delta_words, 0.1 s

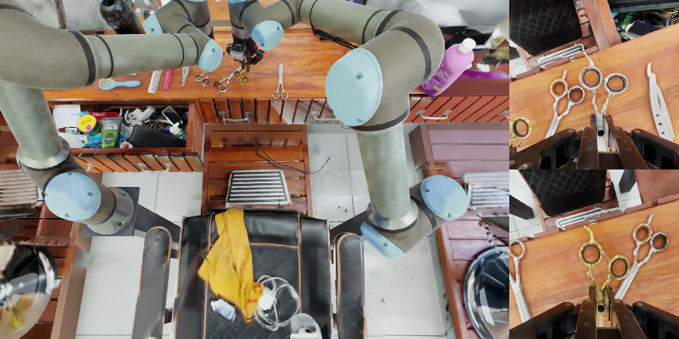R -40 898 697, 0 100 0, -97 0 26, 14. L -174 895 697, 0 100 -1, -94 0 34, 13. Camera 950, -1 95 32, 100 1 0

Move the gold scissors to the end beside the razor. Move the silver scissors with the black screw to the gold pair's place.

R right 2 up 2 away 1 tipaway 0 close 14 L close 13
